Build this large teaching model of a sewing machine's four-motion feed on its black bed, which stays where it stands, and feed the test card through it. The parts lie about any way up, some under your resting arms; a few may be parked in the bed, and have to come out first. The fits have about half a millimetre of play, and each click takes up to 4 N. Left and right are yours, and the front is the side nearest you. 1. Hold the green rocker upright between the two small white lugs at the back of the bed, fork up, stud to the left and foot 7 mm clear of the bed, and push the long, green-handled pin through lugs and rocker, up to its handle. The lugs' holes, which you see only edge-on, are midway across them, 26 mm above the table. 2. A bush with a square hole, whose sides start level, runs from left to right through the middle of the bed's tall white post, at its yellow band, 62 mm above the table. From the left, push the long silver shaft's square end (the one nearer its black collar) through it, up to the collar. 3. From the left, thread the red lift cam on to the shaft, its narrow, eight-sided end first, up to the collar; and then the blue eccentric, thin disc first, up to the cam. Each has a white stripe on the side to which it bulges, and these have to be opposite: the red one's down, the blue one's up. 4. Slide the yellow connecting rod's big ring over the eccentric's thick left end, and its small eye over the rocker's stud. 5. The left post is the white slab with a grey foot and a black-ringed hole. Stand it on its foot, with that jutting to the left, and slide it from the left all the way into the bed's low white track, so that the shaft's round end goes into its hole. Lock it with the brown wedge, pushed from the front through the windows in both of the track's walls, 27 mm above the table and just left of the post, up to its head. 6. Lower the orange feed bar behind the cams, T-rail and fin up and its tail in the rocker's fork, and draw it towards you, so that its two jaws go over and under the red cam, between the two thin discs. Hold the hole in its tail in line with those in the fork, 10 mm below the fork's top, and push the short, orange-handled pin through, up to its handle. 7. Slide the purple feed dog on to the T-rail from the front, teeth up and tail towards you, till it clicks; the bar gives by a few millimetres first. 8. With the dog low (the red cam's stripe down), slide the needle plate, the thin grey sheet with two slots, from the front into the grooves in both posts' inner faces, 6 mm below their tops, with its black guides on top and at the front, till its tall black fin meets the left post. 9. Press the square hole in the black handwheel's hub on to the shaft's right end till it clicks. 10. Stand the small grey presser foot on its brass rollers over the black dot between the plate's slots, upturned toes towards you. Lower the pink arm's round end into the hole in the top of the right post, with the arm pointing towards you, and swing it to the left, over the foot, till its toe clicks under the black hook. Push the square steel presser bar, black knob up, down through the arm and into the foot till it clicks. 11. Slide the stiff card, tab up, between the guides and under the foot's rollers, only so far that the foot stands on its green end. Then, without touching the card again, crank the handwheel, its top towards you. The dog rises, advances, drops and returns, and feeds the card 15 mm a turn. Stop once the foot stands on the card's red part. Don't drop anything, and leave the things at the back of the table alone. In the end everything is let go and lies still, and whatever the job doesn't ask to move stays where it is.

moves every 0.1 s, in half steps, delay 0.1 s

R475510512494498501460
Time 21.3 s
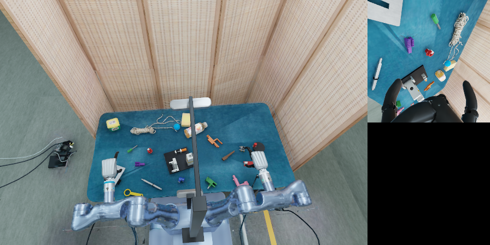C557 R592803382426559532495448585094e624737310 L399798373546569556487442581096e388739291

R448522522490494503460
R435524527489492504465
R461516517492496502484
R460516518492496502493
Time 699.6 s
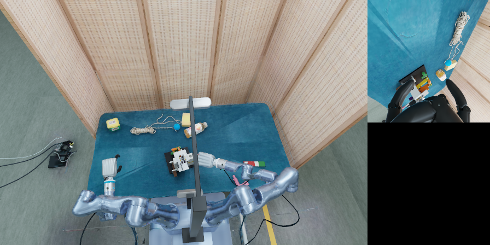C557 R529814377492600494403494522032e619743321 L399799373547569556488443581050e389739305

R561520478494526501500
R559518479495526503500
R564518478497526502500
R556518478495524503500
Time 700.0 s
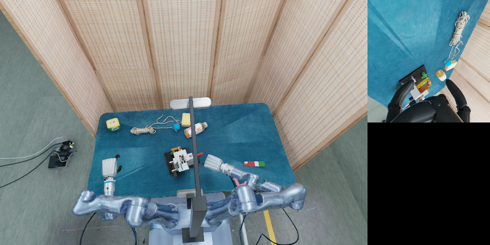C557 R542818373490599492409494540032e622746304 L399799373547569556488443581050e389739305

R557518480495524503500
R561518478497526502500
R559518479497526502500
R559518479495526503500
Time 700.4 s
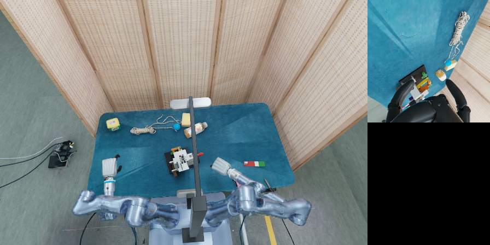C557 R553822368487599491417494556032e621747289 L399799373547569556488443581050e389739305

R564518478495528503500
R559518479496524500500
R559518479497524502500
R564518478495528503500
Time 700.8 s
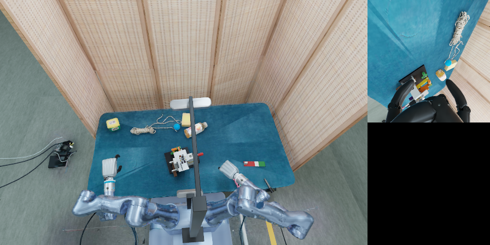C557 R565825364484598491429494570032e618746278 L399799373547569556488443581050e389739305

R559518479495526503500
R557518480495524503500
R563520477495526503500
R559518479497526502500
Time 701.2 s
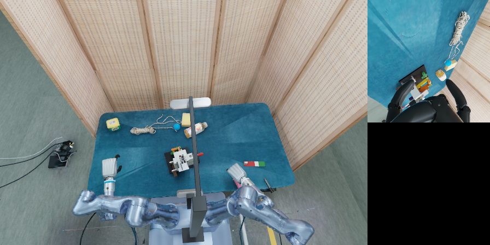C557 R578829360480598491443496582032e614746269 L399799373547569556488443581050e389739305

R557516480497526502500
R556516481497524502500
R551516481495522503500
R533510486497516502500
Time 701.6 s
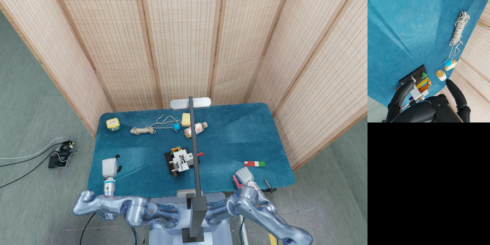C557 R589833356477597492457498590032e610746264 L399799373547569556488443581050e389739305

R522514490498512501500
R517520490498508501500
R516520491498508501500
R508516493498506501500
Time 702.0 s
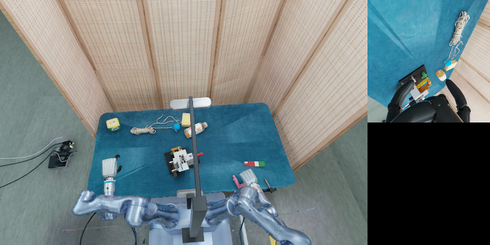C557 R593835355476597492463498593032e608748262 L399799373547569556488443581050e389739305

R506514494
R510514492498504501500
R506512494498506501500
R504512495
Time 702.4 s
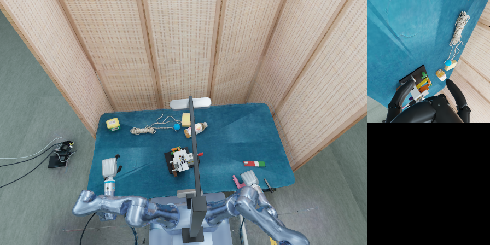C557 R595838354476597492466499594032e607749262 L399799373547569556488443581051e389739305

R506512494500504500500
R504506495
hold
hold
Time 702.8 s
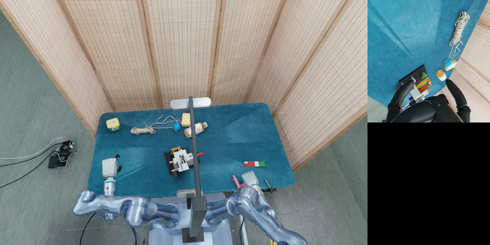C557 R596839354475597493469499595032e606751261 L399799373547569556488443581051e389739305

hold
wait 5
R497506499
R497512499
R496516500
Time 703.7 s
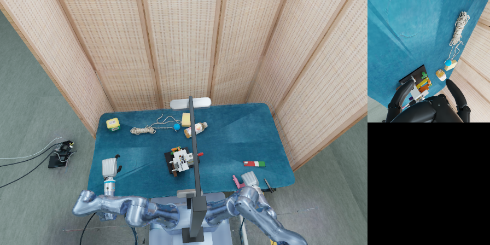C557 R596841353476597493469499595032e605751261 L399799373547569556488443581051e389739305

R494514501
R494510501
R497510502
R497512502
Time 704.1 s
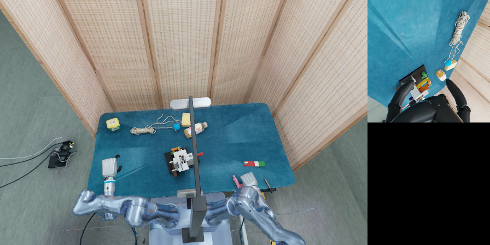C557 R595843353476597493469499595032e605753261 L399799373547569556488443581051e389739305

R496514500
R494514501
R495510503
R497510502
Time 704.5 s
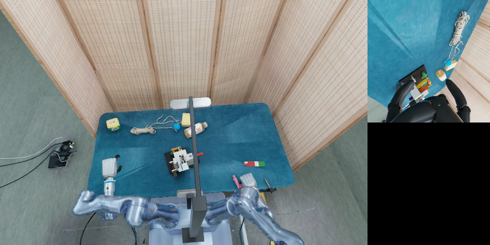C557 R594846352476597493469499595032e604755262 L399799373547569556488443581051e389739305

R496512500
R496510500
R497504502
hold
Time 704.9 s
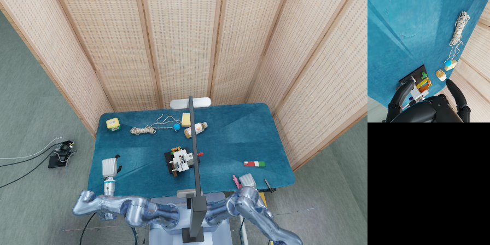C557 R594847352475597493469499595032e603756262 L399799373547569556488443581051e389739305

hold
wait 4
R500500500500500500464
R500500500500500500464
R500500500500500500486
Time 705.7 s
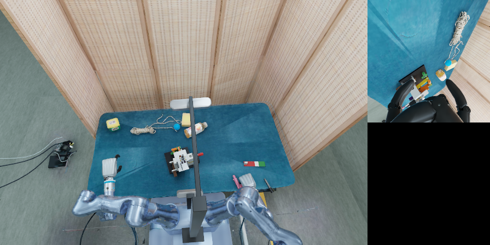C557 R594847352475597493469499595019e604756262 L399799373547569556488443581051e389739305

R500500500500500500486
R500500500500500500486
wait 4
R500476500
R500454500
R500430509497504502490
R497420515492506502490
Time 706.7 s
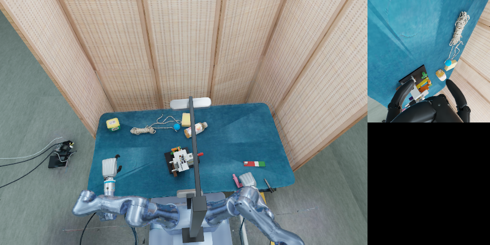C557 R593841353475597493468499595019e604754261 L399799373547569556488443581051e389739305

R486438537489510504490
R482466549483514507490
R474474560483514510490
R484482541490508506490
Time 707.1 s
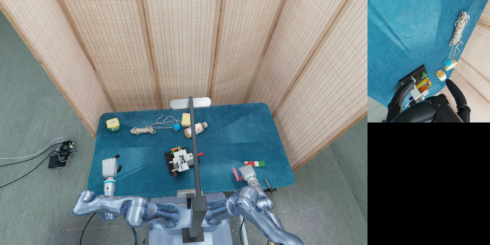C557 R589830363469594485477508597019e603757263 L399799373547569556488443581051e389739305

R481482540490510506490
R477480549483514507490
R469468568483512507490
R484482541489508504490
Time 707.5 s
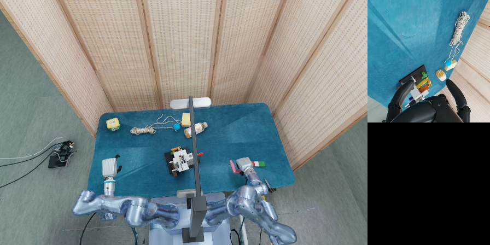C557 R585826371463591479483516597019e604767274 L399799373547569556488443581051e389739305

R481480540489508504490
R477478549483514507490e526506616
R468468566484512509490e527494639
R485480538490506503490
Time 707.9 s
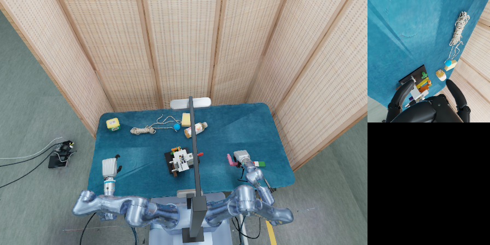C557 R580822381456586473491525596019e607771295 L399799373547569556488443581051e389739305

R470476521487508505490
R452470517478516510490
R457470522485510506490
R458474498487510505490
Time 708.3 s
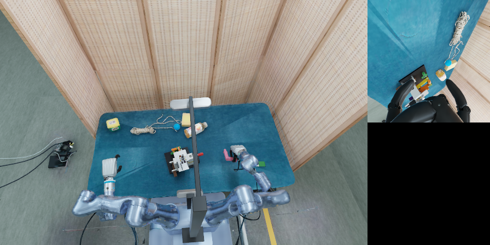C557 R571816387449579467497536593019e607769317 L399799373547569556488443581051e389739305

R451474477482514508490
R441470476482512508490e489472568
R444472474482514508490e488470564
R445472471483512507490
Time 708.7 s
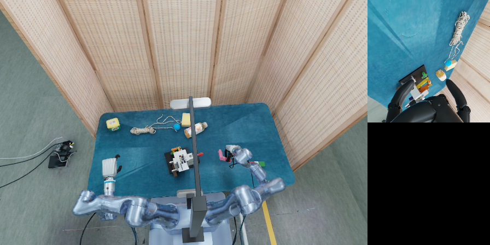C557 R560811382440571464505549587019e604765330 L399799373547569556488443581051e389739305

R441472469482512508490
R463482482490506506490
R463482484490506506490e489476534
R451476477483514507490e484466545
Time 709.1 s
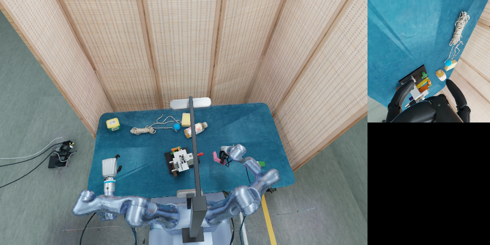C557 R551807377433564463509557581019e599762339 L399799373547569556488443581051e389739305

R444472474482510508490
R444470481480512509490
R439468488476518511490e473456547
R451474490483512510490e490452535
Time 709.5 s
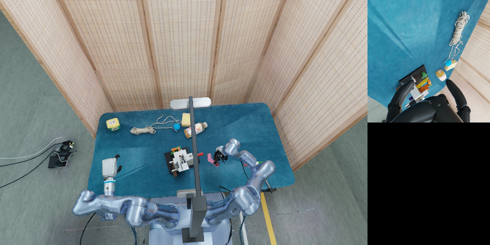C557 R540802374425555462513568572019e594757347 L399799373547569556488443581051e389739305

R455470497483512510490
R442464502475520512490
R430456507474520515490e464452538
R429456505472520516490e470446533
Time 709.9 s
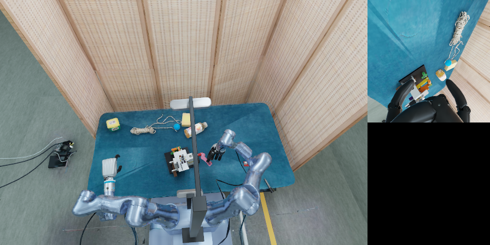C557 R527795374415540465515582556019e587749355 L399799373547569556488443581051e389739305

R434456509474520515490
R433458507474520515490
R458474503484512509490
R485490497495502503490e497486504
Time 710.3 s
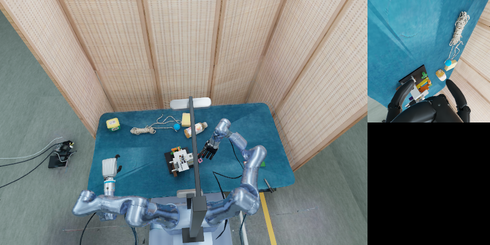C557 R515787376408527471514591540019e582742360 L399799373547569556488443581051e389739305

Re507488501
hold
hold
hold
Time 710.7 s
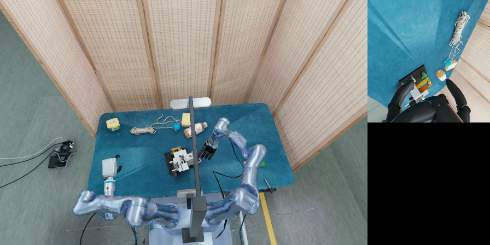C557 R515787375408527470514591539019e582740360 L399799373547569556488443581051e389739305

Re516474500
Re527446499
Re529432498
Re522430495
Re515430494
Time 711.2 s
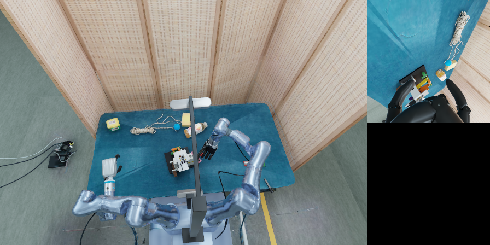C557 R515787375408527470514591539019e586730360 L399799373547569556488443581051e389739305

Re508428493
Re500428491
Re494428490
Re486428487
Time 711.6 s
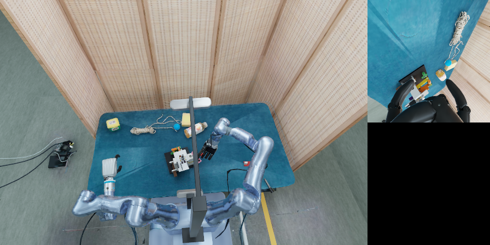C557 R515787375408527470514591539019e587716358 L399799373547569556488443581051e389739305

Re479430487
Re472434486
Re466438484
Re459442484
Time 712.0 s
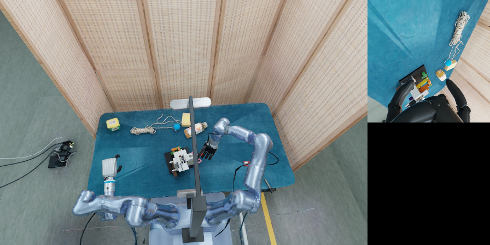C557 R516787375409527470514591539019e582702356 L399799373547569556488443581051e389739305

R497498504e465456487
R497498504
hold
hold
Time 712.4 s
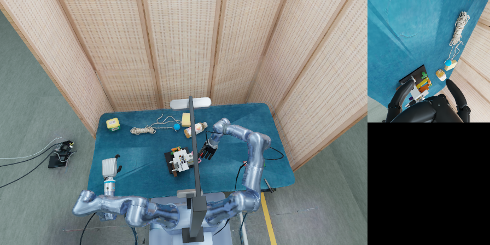C557 R515787375408527471514591539019e577696354 L399799373547569556488443581051e389739305

hold
R495506507490508506490
R490514515481516511490
R487520514476522511490
R486520512476520514490
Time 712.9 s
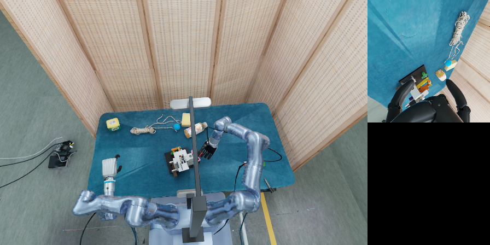C557 R514789378405521476513594531019e577700357 L399799373547569556488443581051e389739305

R485518515476520514490
R487520514475520512490
R484518513476520514490
R485518510477518513490
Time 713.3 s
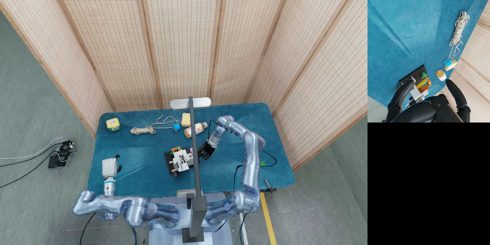C557 R512792383401509488507599514019e577711361 L399799373547569556488443581051e389739305

R491512505484512509490
R493510499491506505490
R496512500495504503490
R496514500495502503490
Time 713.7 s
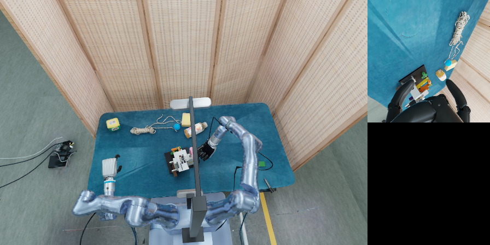C557 R510795384400503496503600505019e576718362 L399799373547569556488443581051e389739305

R497514499495502503490
R496514497495502503490
R497514499495504503490
R497508499
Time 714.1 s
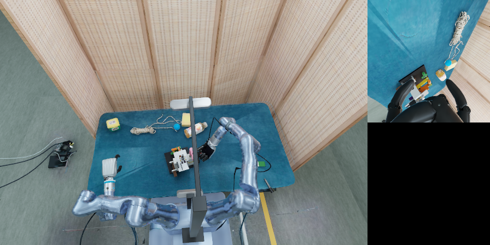C557 R510798385400502497502600502019e575721363 L399799373547569556488443581051e389739305

R498502497
hold
hold
hold
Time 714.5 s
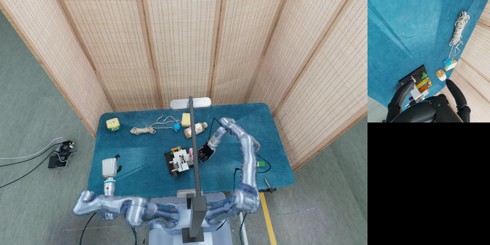C557 R510799385400501498501600501019e574722363 L399799373547569556488443581051e389739305

hold
Re476480502
Re452462504
R497498504e445466503
R497498504
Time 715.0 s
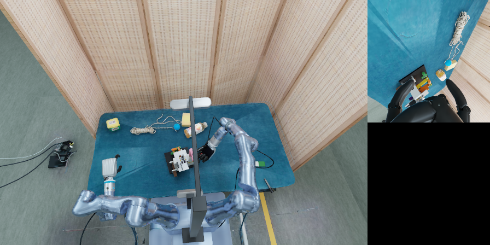C557 R510799384400501498501600501019e570718364 L399799373547569556488443581051e389739305

hold
hold
hold
R497506499
R497512499497500499490
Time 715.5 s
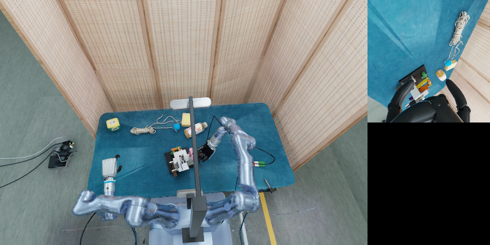C557 R510799385400501498501600501019e567717364 L399799373547569556488443581051e389739305

R497510499
R501504497
hold
hold
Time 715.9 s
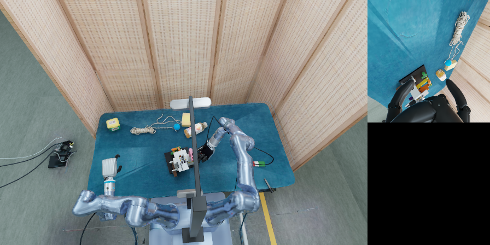C557 R509800385400501498501600500019e567718364 L399799373547569556488443581051e389739305

hold
R503500501
hold
hold
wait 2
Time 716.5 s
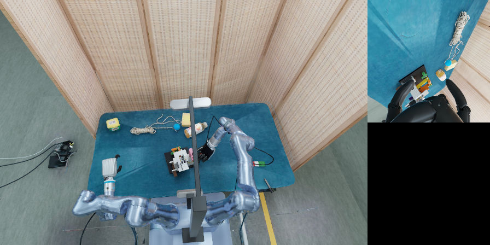C557 R509800385400501498501600500019e567718364 L399799373547569556488443581051e389739305

R500504500
R500506500
R502506499
R500506500
R500508500
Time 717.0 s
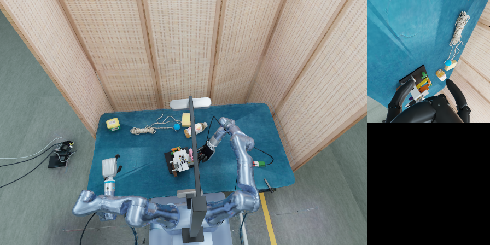C557 R509801385400501499501600499019e567719364 L399799373547569556488443581051e389739305

R500508500
R501508502
R501506502
R500506500
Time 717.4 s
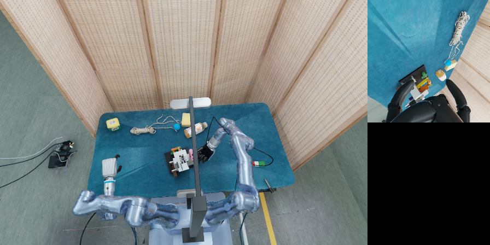C557 R509802384400501499501600499019e566720364 L399799373547569556488443581051e389739305

R500508500
R500508500
R501508502
R501504502
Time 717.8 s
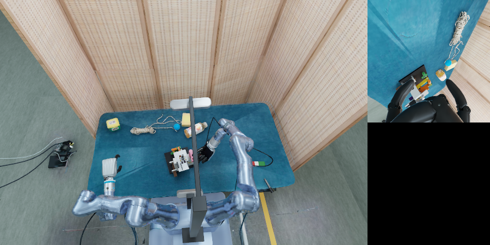C557 R509803385400501499501600499019e566721364 L399799373547569556488443581051e389739305

hold
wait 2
R500504500
R500508500
R500510500
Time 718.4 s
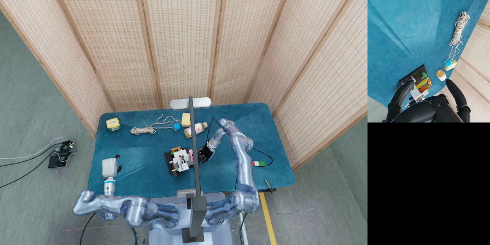C557 R509804385400501499501600499019e566721364 L399799373547569556488443581051e389739305

R501510502
R501510502
R500508500
R500506500
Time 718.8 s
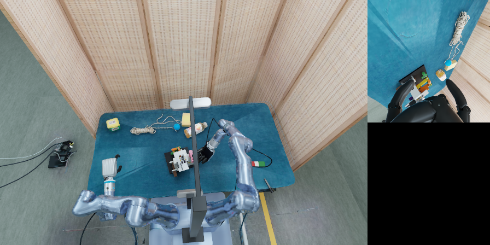C557 R509806385400501498501600499019e566723365 L399799373547569556488443581051e389739305

R501504502
R501502502
hold
hold
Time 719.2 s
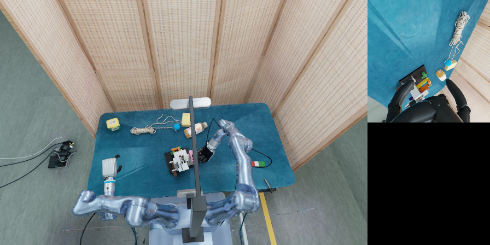C557 R509806385400501498501600499019e566724365 L399799373547569556488443581051e389739305

R500502500
R500504500
R500506500
R500508500
R501508502
R500500500
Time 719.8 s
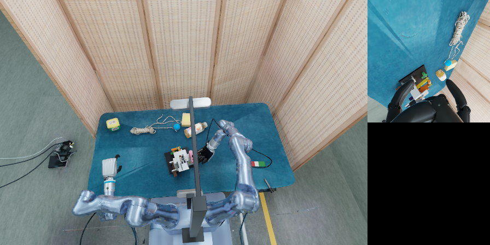C557 R509807385400501498501600499019e566724365 L399799373547569556488443581051e389739305

hold
R500498500
hold
hold
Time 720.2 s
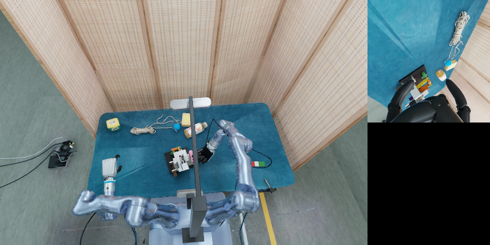C557 R509807384400501498501600499019e566724365 L399799373547569556488443581051e389739305

hold
R500502500
R500504500
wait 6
R502500499
hold
hold
hold
hold
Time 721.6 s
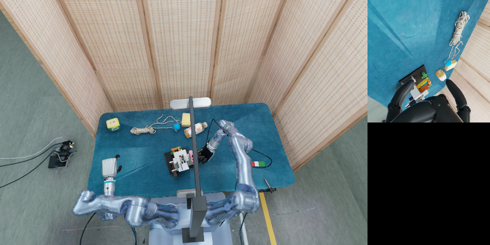C557 R509807384400501498501600500019e566724365 L399799373547569556488443581051e389739305

hold
R502500499500500500524
R502500499500500500524
R500500500500500500516
R498498501500500500505
hold
